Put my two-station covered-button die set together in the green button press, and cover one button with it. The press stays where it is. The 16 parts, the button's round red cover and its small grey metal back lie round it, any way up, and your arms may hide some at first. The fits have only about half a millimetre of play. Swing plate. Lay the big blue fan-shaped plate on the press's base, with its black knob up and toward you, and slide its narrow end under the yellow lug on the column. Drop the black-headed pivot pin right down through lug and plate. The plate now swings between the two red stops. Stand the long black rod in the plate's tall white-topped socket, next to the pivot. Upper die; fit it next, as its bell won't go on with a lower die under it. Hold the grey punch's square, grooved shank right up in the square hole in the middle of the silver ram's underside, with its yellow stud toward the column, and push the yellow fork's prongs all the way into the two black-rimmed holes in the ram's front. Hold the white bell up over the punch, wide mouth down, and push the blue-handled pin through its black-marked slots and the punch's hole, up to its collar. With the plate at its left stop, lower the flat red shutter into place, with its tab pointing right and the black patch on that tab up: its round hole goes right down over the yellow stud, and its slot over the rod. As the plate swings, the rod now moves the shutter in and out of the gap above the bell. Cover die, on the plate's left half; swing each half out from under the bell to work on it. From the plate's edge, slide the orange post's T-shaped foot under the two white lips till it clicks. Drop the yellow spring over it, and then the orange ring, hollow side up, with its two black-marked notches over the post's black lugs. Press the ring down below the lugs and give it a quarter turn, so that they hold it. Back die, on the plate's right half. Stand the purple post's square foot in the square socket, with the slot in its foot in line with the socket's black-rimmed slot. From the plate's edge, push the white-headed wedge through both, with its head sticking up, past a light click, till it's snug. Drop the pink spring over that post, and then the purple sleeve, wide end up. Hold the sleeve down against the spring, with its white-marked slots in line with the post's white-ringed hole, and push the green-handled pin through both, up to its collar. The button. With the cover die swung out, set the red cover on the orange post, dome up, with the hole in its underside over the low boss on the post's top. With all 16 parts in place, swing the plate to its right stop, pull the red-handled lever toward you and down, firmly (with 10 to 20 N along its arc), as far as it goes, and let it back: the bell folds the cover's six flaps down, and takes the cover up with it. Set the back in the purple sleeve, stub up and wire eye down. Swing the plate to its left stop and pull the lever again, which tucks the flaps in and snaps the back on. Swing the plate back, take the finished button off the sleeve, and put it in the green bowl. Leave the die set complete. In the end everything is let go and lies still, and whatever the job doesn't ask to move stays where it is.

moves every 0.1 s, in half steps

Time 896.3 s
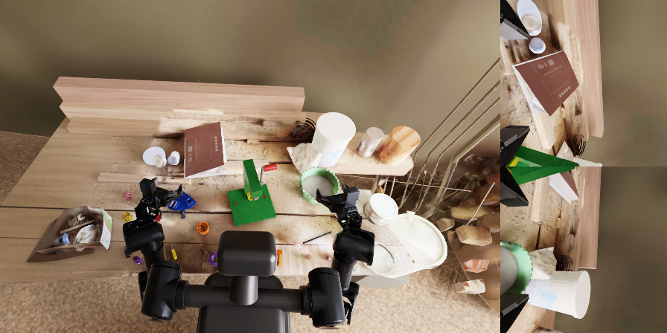C556 R593744393477525594597501524107e588774281 L428748397527527592596499473107e433776285

R493510481487502498500 L506496487502512506500
R484520463475504496500 L512494474505524513500
R479514454471502491500 L509496465506530517500
R478518451478500491500 L510498462506532517500
R488504472481502494500 L500502477502518512500e457486464
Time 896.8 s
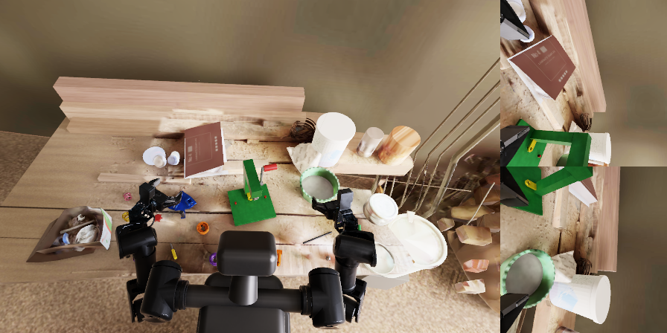C556 R588749384478542588597502523107e595771282 L431746390544526586587511452107e425773278

R496514465469508496500e640420498 L501502474500518511500e454482468
R497516450459510493500e662392501 L510500464501528515500
R492514426450510492500e685358482 L513508453492532513500
R491518405440512492500e692326473 L515516448483530511500
R493530388429516492500e684308474 L513518447476524509500
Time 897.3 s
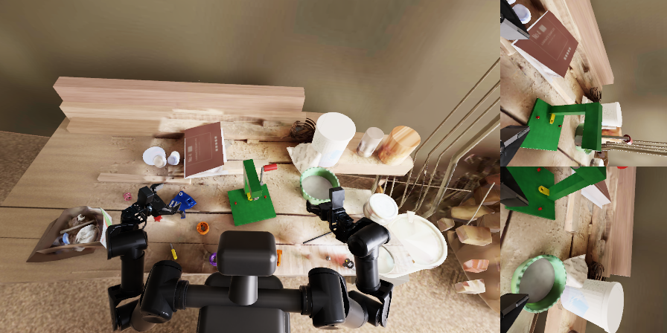C556 R583752381480553582597501523107e614758279 L435747379561537570571514431107e413768272

R496542376422518490500e666298482 L514520446470520506500
R499552373415520488500e640296494 L516520450466510506500
R500560377415520484500e612304508 L515518454464502507500
R499560392423516481500e580320520 L517514460465496509500
R495552415440508481500e549348529 L515510465465490510500
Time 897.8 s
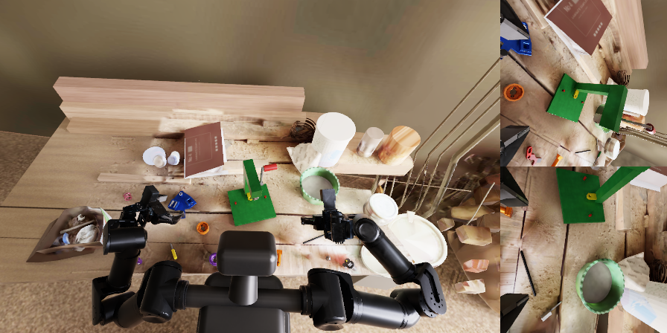C556 R579761359491588547599505511107e637722280 L439753367560560552569493428107e401759275

R489540436457504488500 L514510467474492510500
R494520466478502493500 L512502485484494508500
R492516467480502492500e502348529 L501506485478484510500e407382508
R484518457472502493500e487314545 L497506475469474513500e398350512
R497526446467500484500 L503508461461470516500e397320510
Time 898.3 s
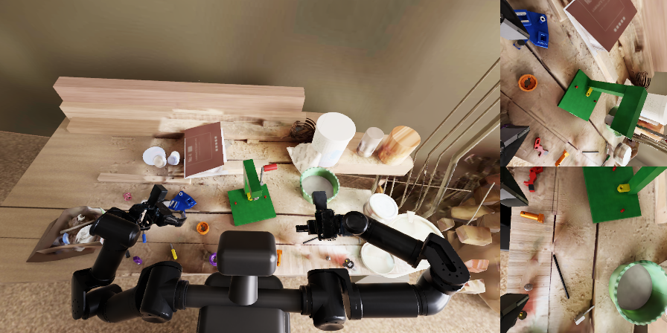C556 R575766349496597524600502507107e639691287 L442758364555570546573488432107e390746279

R498522465478500491500 L504506452456462520500e400296506
R500512483492500496500 L504506445451456524500e411290513
R501504496 L499512445449448529500e430298523
L497520446448444532500e450320537
L494530447446444534500e468348548
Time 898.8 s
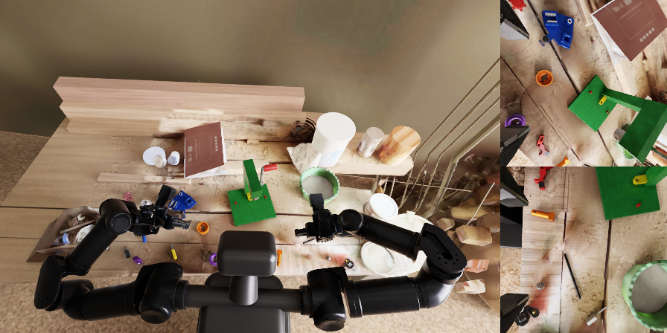C556 R575768346499598517600500507107e637684291 L444759358537583541586486452107e378721280

L494540449449448535500e484380555
L495534462463468526500e494428543
L500530470476482517500
L503518484485484512500
L505516483487488511500
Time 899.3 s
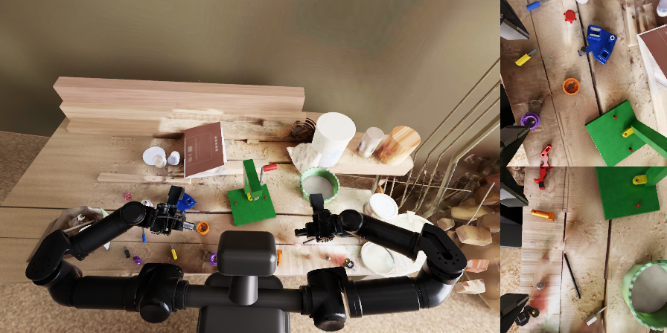C556 R575768346499598517600500507107e637684291 L444765351511596525598494479107e377704289

L502512489490492508500
L502510489492492507500
L503510490492490507500
L504510488490490508500
L502510489490490508500
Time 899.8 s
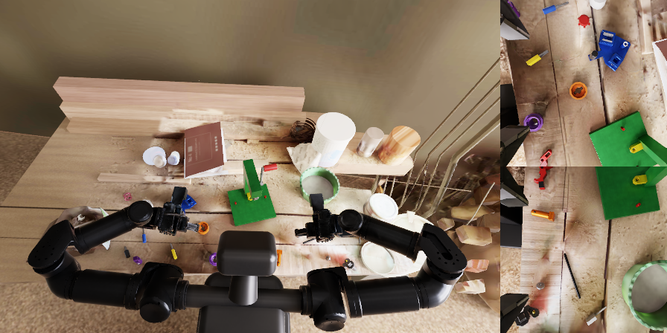C556 R575768346499598517600500507107e637684291 L445767349503598519599499488107e378699293

L501508491494494506500
L500506494
L501502496
hold
hold
hold
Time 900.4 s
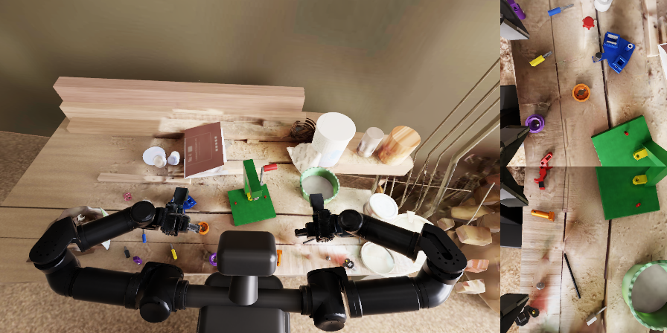C556 R575768346499598517600500507107e637684291 L445768348502598518599500489107e378698294

L485520516509508497460
L470540534521516493460
L477534523514510493460
L477532523512510493467
L471540536521516493479
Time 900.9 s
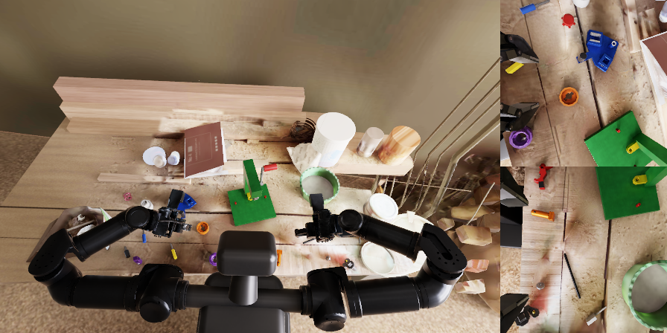C556 R575768346499598517600500507107e637684291 L439776355510594532597498476053e377707287

L470538530518512491489
L472538527518512491500
L466544536523516492500
L472536529516512492500
L473536527516512492500
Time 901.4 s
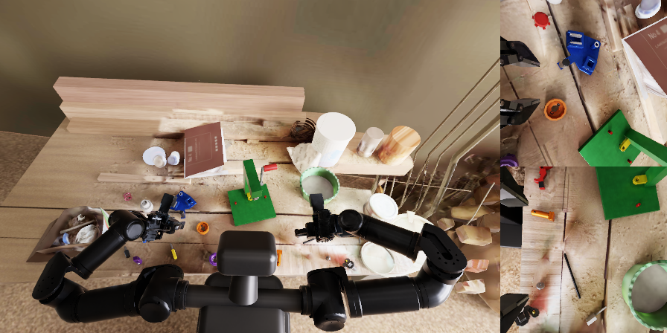C556 R575768346499598517600500507107e637684291 L432786364521586546593497463046e378721276

L467542538523516492500
L473538525518512491500
L477542523516512492500
L474544529518514491500
L472548523514512493500
